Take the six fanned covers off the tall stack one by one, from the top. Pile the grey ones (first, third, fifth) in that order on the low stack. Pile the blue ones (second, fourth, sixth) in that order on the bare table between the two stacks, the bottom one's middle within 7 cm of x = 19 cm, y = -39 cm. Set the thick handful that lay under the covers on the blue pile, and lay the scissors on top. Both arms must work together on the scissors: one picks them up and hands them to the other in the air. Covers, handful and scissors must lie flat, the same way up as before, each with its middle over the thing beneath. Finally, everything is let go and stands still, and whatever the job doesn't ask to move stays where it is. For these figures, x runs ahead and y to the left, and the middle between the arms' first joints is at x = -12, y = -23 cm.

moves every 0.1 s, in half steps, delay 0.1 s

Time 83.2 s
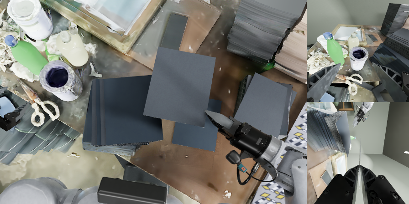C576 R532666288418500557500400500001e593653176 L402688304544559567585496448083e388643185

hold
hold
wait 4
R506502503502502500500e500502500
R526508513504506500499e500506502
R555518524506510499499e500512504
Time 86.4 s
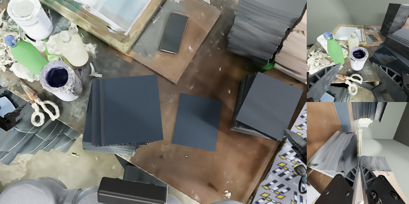C576 R605717284438511578489401506002e597666189 L402688304544559567585496448083e388643185

R502520500e519480524
R498518498487498491514
R500510502478498486508
R496504500472498485507
R494508499470500483500e511442489
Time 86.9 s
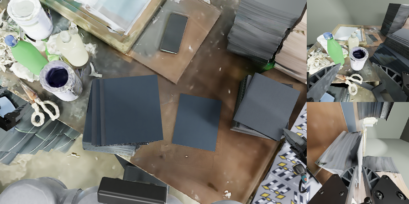C576 R605721285440523576483403516010e600661191 L402688304544559567585496448083e388643185

R495504494479500488500e512446497
R494512487483496494500
R504508481492498497500
R510498483
R496472486509496509506e507476509
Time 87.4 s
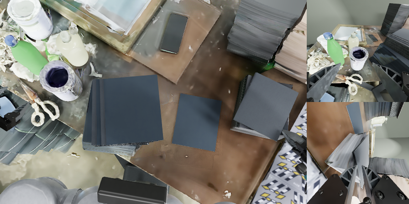C576 R606722283442537572476407529011e601653189 L402688304544559567585496448083e388643185

R479448492518490516506e512470515
R469450493516486514508
R471450497514488515506
R484470500509494509500
R494492501e503492506
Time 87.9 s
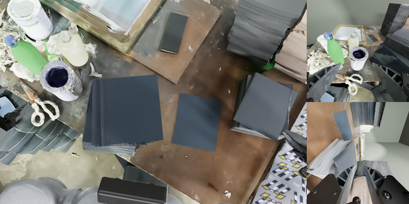C576 R601710282433520571486402514021e602649191 L402688304544559567585496448083e388643185

Re503492506
hold
hold
hold
hold
